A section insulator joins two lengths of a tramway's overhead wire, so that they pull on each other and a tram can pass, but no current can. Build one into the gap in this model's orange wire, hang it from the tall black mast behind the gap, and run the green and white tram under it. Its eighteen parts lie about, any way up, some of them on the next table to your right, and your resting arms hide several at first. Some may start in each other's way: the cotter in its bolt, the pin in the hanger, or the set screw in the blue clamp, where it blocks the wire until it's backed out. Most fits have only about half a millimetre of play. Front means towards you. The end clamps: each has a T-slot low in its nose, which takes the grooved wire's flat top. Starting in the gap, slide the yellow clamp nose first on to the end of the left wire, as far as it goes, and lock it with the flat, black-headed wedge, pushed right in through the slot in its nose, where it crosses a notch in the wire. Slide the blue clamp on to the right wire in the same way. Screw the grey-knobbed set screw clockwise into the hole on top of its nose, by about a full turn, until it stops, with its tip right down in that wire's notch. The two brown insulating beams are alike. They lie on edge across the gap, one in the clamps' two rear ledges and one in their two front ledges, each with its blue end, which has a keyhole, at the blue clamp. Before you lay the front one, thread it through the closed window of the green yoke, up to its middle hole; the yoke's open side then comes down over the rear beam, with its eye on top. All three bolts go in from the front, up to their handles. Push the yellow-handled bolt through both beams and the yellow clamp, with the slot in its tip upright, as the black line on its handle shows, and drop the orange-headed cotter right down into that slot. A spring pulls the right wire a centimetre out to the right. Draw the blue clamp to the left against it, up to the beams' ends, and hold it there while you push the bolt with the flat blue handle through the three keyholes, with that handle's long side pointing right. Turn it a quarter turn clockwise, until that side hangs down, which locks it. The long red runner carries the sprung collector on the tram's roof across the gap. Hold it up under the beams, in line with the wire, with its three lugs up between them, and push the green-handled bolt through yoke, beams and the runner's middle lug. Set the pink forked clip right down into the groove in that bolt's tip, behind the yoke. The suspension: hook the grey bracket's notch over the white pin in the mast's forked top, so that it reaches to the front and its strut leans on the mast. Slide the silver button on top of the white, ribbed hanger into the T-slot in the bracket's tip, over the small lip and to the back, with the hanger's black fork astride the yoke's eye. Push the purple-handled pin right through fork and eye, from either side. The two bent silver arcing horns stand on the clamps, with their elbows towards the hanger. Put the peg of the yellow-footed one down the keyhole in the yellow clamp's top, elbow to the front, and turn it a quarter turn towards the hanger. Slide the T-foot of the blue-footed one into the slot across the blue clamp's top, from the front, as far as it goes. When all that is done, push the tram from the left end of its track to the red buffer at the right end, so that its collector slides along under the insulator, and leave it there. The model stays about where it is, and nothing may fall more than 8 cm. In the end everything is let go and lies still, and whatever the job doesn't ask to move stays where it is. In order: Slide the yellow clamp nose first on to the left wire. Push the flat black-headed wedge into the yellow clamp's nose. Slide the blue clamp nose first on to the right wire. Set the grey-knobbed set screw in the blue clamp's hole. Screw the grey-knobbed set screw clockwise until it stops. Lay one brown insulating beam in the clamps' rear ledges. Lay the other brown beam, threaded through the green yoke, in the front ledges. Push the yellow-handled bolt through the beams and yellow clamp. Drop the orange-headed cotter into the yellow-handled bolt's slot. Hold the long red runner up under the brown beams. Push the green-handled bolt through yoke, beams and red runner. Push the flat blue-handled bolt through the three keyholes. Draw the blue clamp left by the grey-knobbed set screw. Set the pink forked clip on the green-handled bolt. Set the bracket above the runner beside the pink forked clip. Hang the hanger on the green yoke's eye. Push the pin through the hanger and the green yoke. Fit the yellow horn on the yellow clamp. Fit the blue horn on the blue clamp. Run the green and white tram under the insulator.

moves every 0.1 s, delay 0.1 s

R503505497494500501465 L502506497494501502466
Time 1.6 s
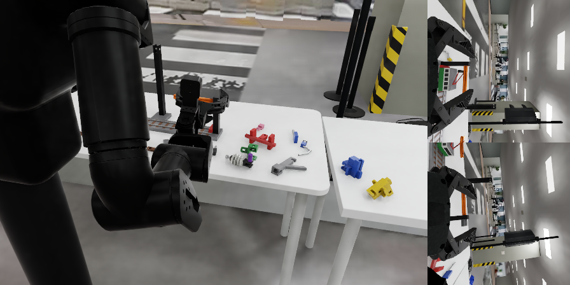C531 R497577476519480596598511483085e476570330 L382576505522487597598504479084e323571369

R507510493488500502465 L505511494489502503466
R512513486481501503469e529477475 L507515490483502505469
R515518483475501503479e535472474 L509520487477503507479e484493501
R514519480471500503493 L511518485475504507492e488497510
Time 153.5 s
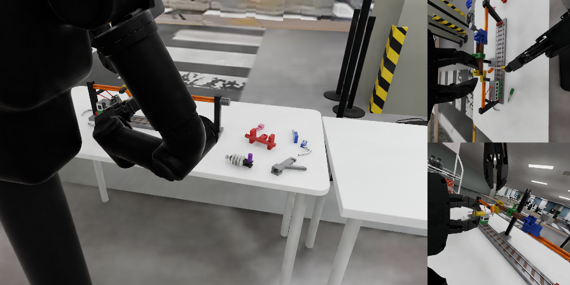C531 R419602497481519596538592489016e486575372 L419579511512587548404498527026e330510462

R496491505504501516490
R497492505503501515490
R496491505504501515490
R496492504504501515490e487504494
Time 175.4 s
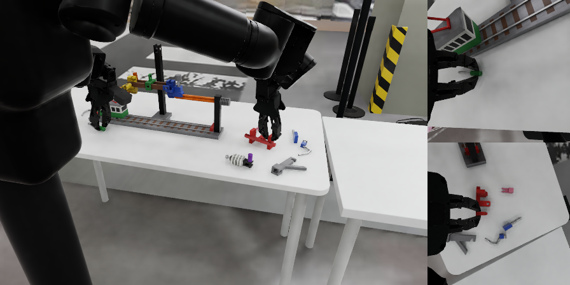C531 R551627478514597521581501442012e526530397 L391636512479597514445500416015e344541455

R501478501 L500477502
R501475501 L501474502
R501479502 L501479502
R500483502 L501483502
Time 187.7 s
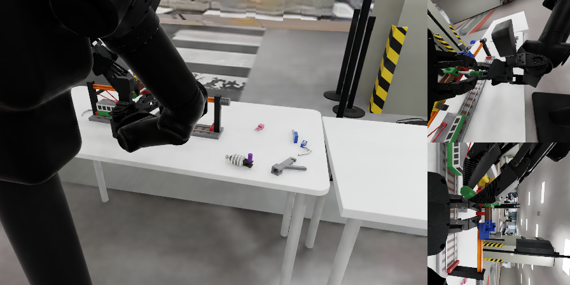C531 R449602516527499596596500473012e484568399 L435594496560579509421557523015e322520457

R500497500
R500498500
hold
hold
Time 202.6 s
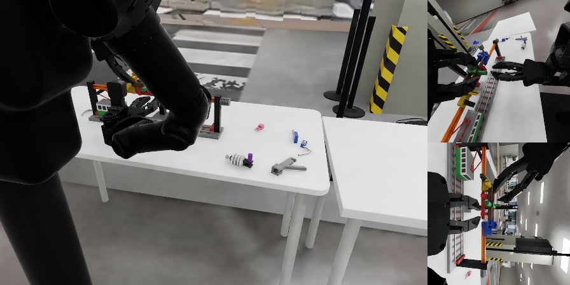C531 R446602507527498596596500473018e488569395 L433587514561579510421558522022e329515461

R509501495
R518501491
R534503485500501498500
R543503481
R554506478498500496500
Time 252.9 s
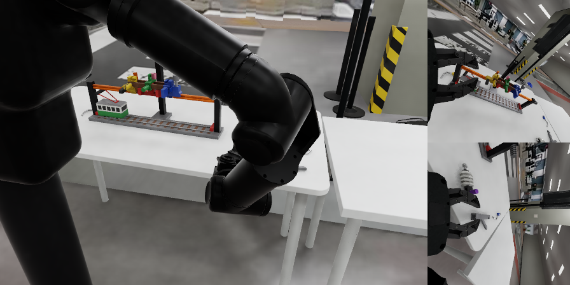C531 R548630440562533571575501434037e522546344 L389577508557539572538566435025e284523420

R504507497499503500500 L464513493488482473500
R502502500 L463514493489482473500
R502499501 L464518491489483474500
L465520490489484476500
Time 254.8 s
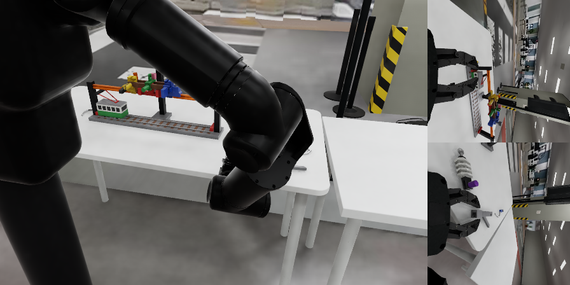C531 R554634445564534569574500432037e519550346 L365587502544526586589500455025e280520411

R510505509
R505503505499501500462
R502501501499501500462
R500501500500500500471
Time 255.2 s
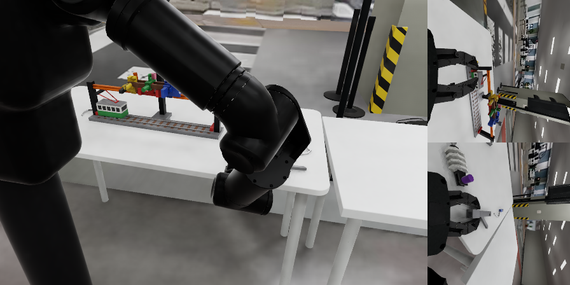C531 R556635447564534569573500432022e518552348 L365587502544526586589500455025e280520411

R501501499500500500479
R500500499500500500479
R500500499500500500479
R500493499
R500486499
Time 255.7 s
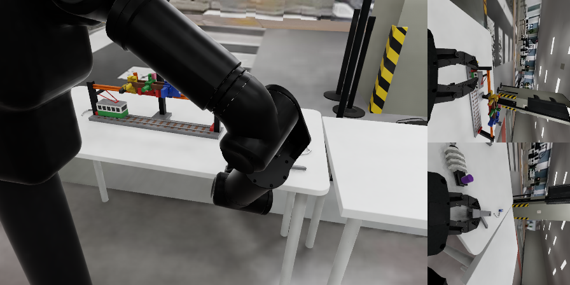C531 R557634447564534569573500432022e520550348 L365587502544526586589500455025e280520411

R500479500
R499477500
R499481500
R498486500
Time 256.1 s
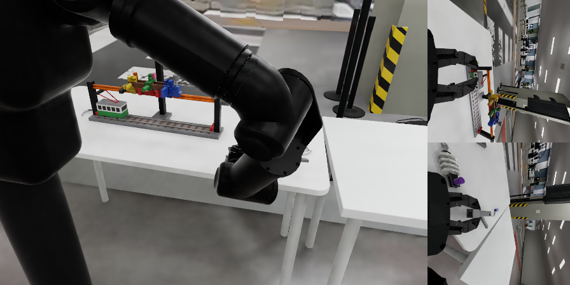C531 R557626447564534569573500432022e524545347 L365587502544526586589500455025e280520411

R499494499
hold
hold
hold
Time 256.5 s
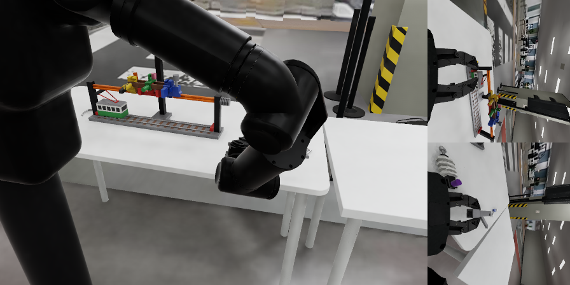C531 R557624447564534569573500432022e526542347 L365587502544526586589500455025e280521411

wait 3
R493493506502500502490 L507499509502503504500
R486487511503499505490 L514499518503505507500
R474477519505498509490 L524494535506509511500
R466470525507497511490 L531493545508512515500
R457464531509497514490 L536489555510514518500
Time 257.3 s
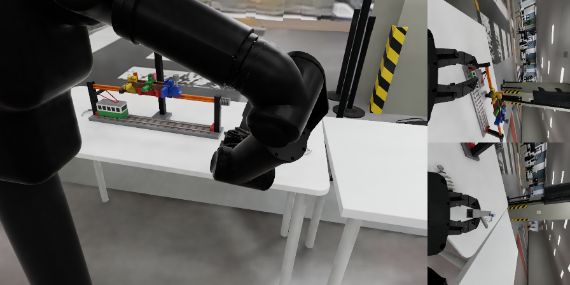C531 R547616454559536573574513434022e527539348 L374589513550529581581517444025e284526416

R454462534509497515490 L539489560511515520500
R451459537510496516490 L540488564511515520500
R451460537510496516490 L539488564510515520500
R450461538511496516490 L539490562510515520500
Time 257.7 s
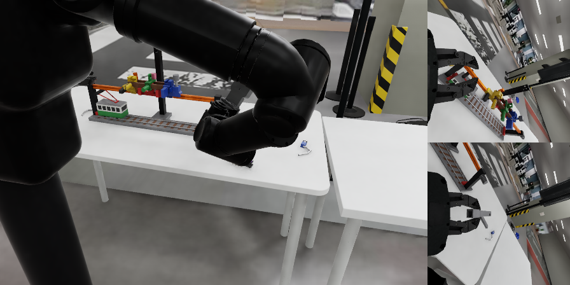C531 R529601467547539579571537440022e528538350 L392588536560535572555547431025e297536430

R449461538511496516490 L539492562510514521500
R449462538511496517490 L537494559509514520500
R449462539511497517490e481532510 L536493557509513519500
R449464539511497517490e475537513 L528494549508511516500
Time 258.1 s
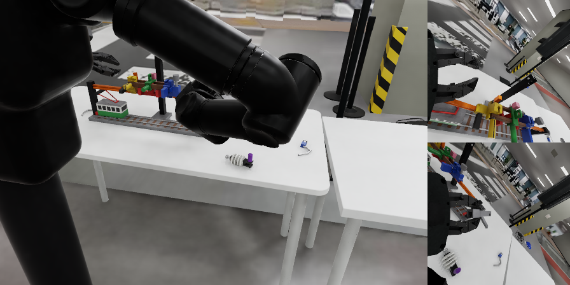C531 R507587482533536587562562451022e524546355 L409586558564544563521569430025e317538447

R450465538511497517490 L523495540506509513500
R449465539512496517490 L512497531504505510500
R447467540512496517490 L508497522503504507500
R447471539511496517490 L502498512501502503500
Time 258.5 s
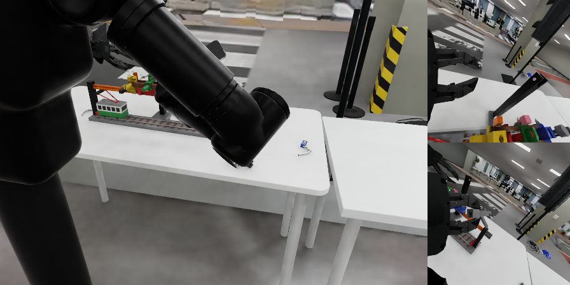C531 R487574498521529593545582465022e512560363 L418585570564550559503575434025e334534457

R446472539510496518490 L498498506
R446473539510496518490 L498498502
R446474540511496517490e450522533 L501497501
R449478538511497517490e450517531 L501497500
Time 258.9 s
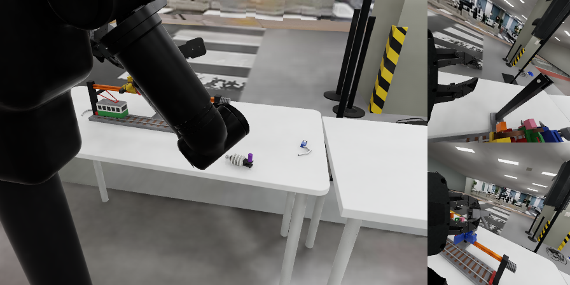C531 R465563514509518598524595481022e495570376 L417586571563550559502575434025e337533458

R451481536509497517490 L501497500
R459485530508497513490
R465487525507497510490
R476494518504499508490
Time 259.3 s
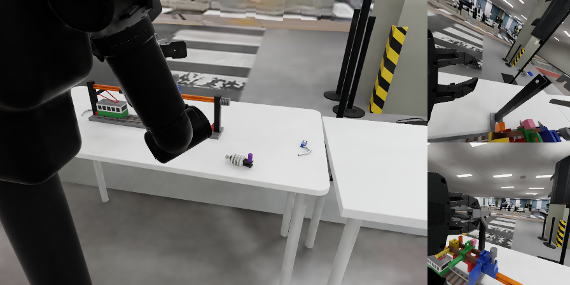C531 R448557526503507600504600493022e480574387 L417585571563550559502575434025e337533458

R482495514503499506490
R491498507502499503490e502496511
R496499502e508496507
R498498501
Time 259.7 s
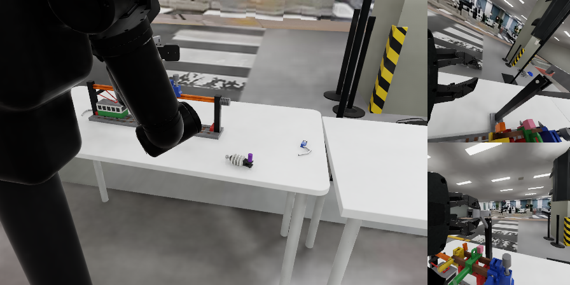C531 R444556530502504600498600496022e476574391 L417585571563550559502575434025e337533458

R497498501
R499498501
R499499500
R499499500
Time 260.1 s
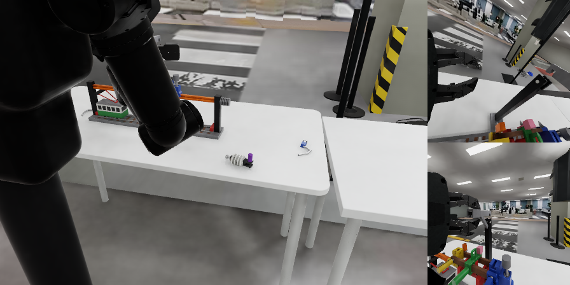C531 R443555530502504600498600496022e478573392 L417585571563550559502575434025e337533458

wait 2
Re512494508
Re523488515
R499497500e526484519
R497498500e522485517
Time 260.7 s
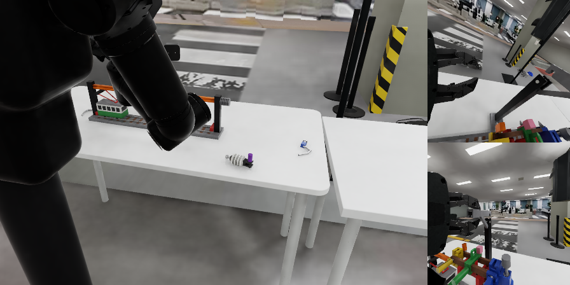C531 R443555530501504600498600497022e482571394 L417585571563550559502575434025e337533458

hold
R504504500
R505505499
R503503500
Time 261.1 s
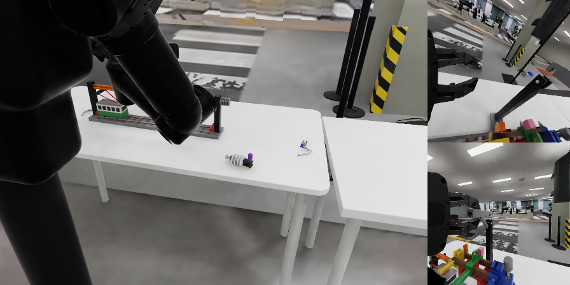C531 R443555530501504600498600496022e485569397 L417585571563550559502575434025e337533458

hold
hold
R502501500
hold
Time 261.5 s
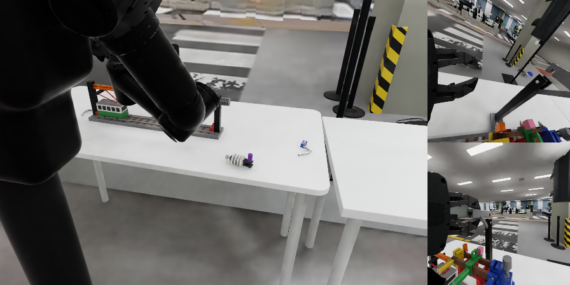C531 R443555530501504600499600496022e486568398 L417585571563550559502575434025e337533458

hold
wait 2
R500503500
R499505500500499499490
R499508499
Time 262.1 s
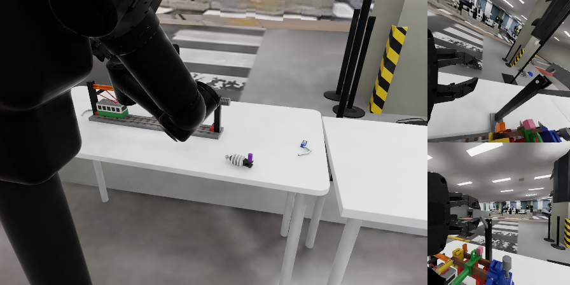C531 R443555530501503600499600497022e487568398 L417585571563550559502575434025e337533458

R500509499
R499508500
R500507500
R499506499
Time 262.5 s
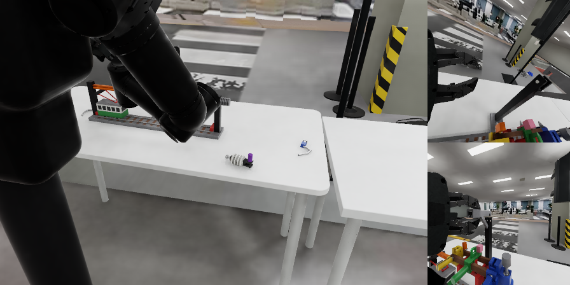C531 R443558530501503600499600497022e487568397 L417585571563550559502575434025e337533458

R499506499
R499506500
R499506500e503498502
R499506500e503498502
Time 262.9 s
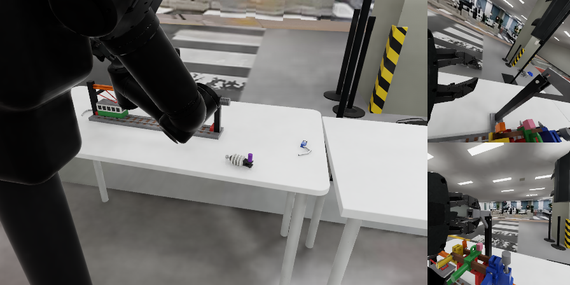C531 R443560530501504600499600496022e487568397 L417585571563550559502575434025e337533458

R500505500
R501504500
R500503500
R500503500
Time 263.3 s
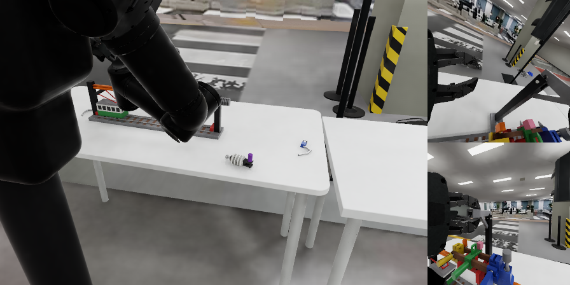C531 R443560530500503600499600497022e488568397 L417585571563550559502575434025e337533458

R500503500
R500502500
R500502500
R500502500
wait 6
R500502500
R499504500
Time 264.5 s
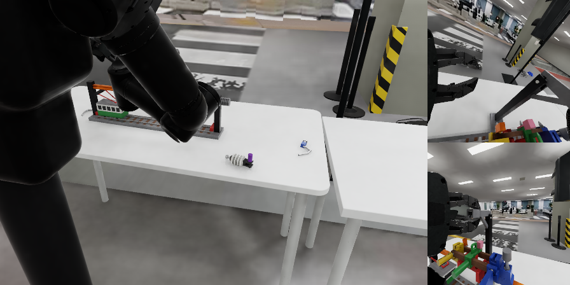C531 R443561530501504600499600496022e487568397 L417585571563550559502575434025e337533458

R499506500
R499507500
R499506500
R499505500
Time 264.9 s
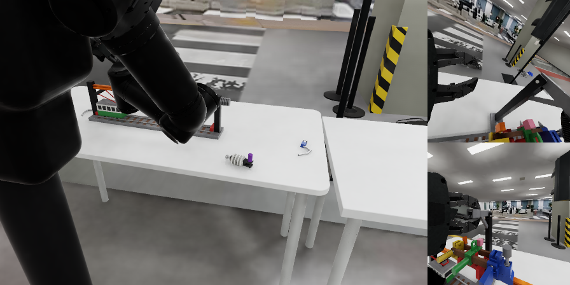C531 R443563530501504600499600496022e487568397 L417585571563550559502575434025e337533458

R499505500
R499504500
R499504500
R500503500
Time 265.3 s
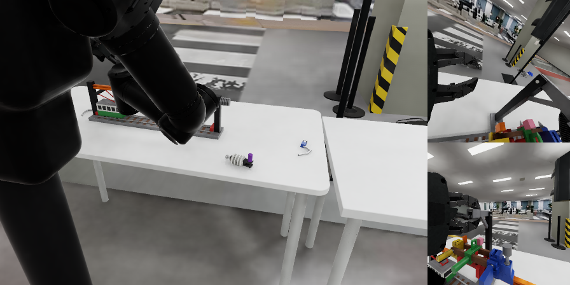C531 R442564530501503600499600497022e487568396 L417585571563550559502575434025e337533458

R500503500
R499503500
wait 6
R499502500499501500490
hold
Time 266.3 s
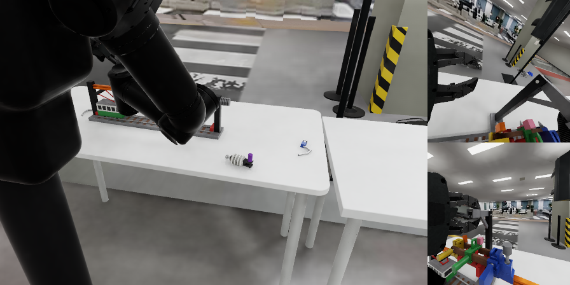C531 R442564530501504600499600496022e486568396 L417585571563550559502575434025e337533458

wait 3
R500502500
R500502500
R500503500
R500503500
R500503500500500500514
R500503500500500500510
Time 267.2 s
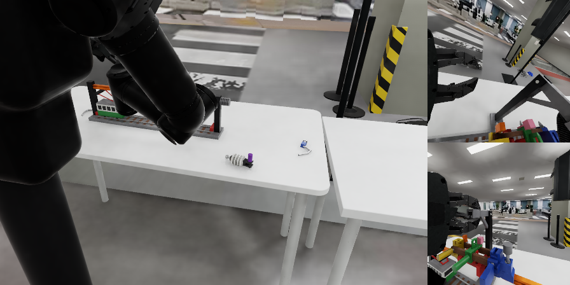C531 R442565530501504600500600496022e486569397 L417585571563550559502575434025e337533458

R500502500500500501507
hold
R500498500
R500498500
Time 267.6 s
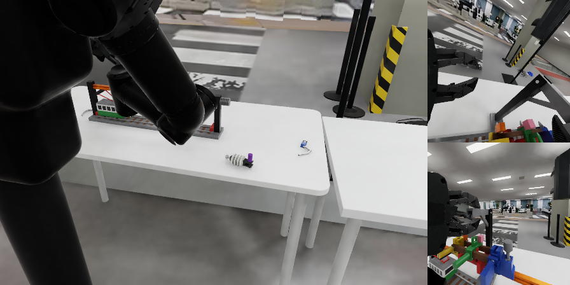C531 R442566530501504600499600496030e486569396 L417585571563550559502575434025e337533458

R500498500
R500497491
R501497482
R503501476500499498500
R503503474499497497500
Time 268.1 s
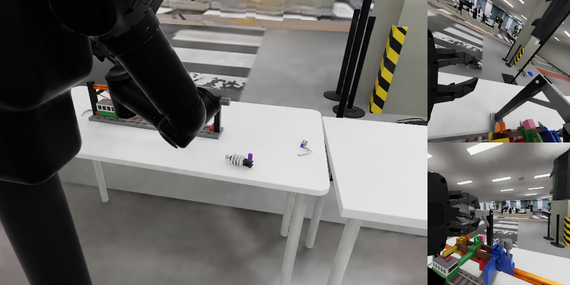C531 R442565524501504600500600496030e491568392 L417585571563550559502575434025e337533458

R513510474497491491500
R521515474496485486500
R534522473494481480500
R538519471495477477500
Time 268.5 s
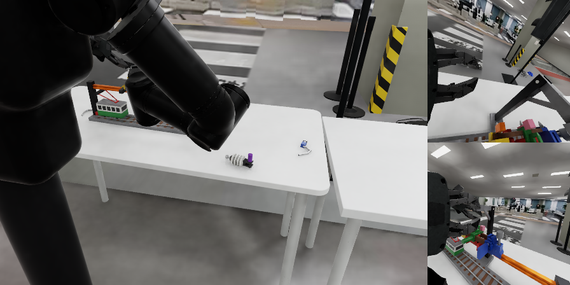C531 R449573512481512597519598491030e509558382 L417585571563550559502575434025e337533458

R543520471495476475500
R543520471494475475500
R544522471494475475500
R547522473495476475500
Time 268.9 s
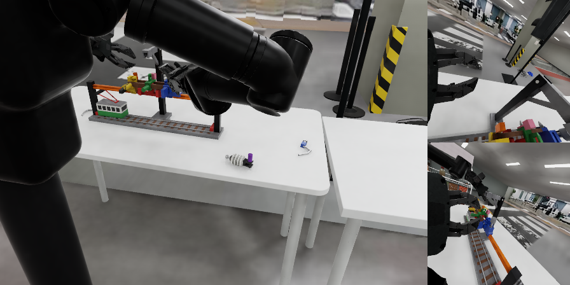C531 R464583499453532582554584498030e530536373 L417585571563550559502575434025e337533458

R547524473494476474500
R547524473494476475500
R547522473494476475500
R546522473494477475500
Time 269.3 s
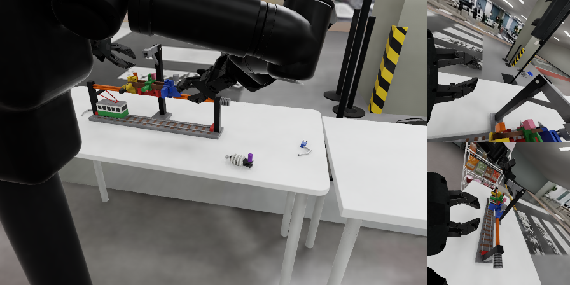C531 R481595485443559557579559517030e535524373 L417585571563550559502575434025e337533458

R544521474495477476500
R542522474494476476500
R541522473493475476500
R539521472494475477500
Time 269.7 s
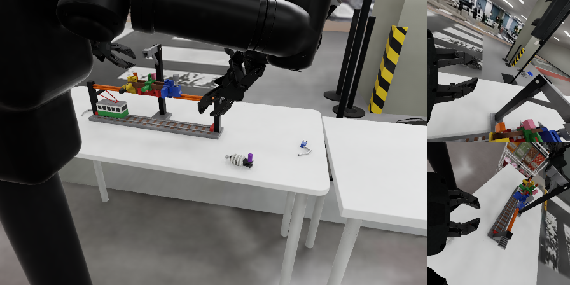C531 R500605472453583531584531544030e535521378 L417585571563550559502575434025e337533458

R537523471494475477500
R537525469493475477500
R535524470493476477500
R533523470493477478500
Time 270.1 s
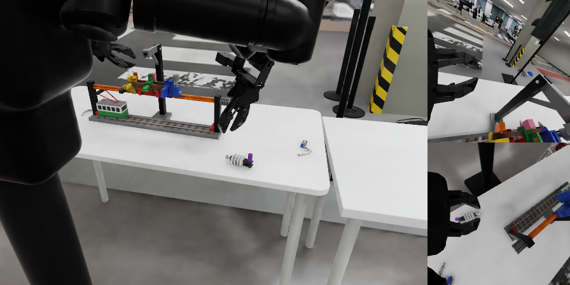C531 R517615460478597509570509570030e535519380 L417585571563550559502575434025e337533458

R527519474494480483500
R523516478495484486500
R518511485497489489500
R511508488498492493500
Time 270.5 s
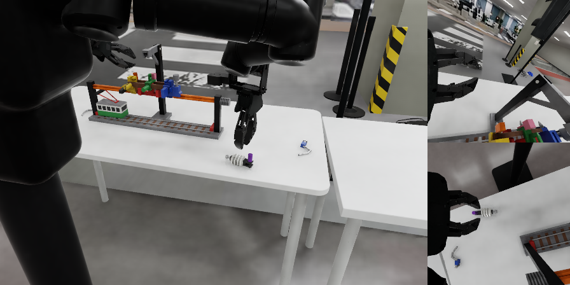C531 R527622451499600500553501585030e535519379 L417585571563550559502575434025e337533458

R506503494499496497500
R502501498
hold
hold
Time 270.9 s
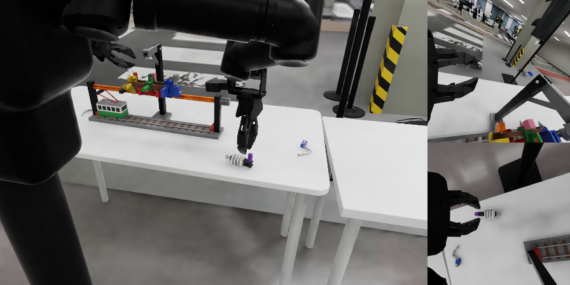C531 R528623450502600499550500587030e535520379 L417585571563550559502575434025e337533458

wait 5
R501508500
R501517500500498500500
R500522498
R501521498
R501518498
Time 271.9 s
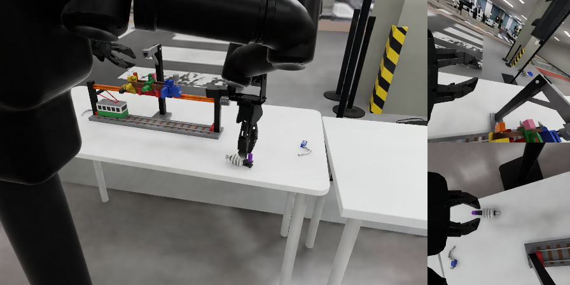C531 R529629451502600499548500588030e534522380 L417585571563550559502575434025e337533458

R500516498
R500509498499500500469
R500503498499500500469
R500501499500500500478
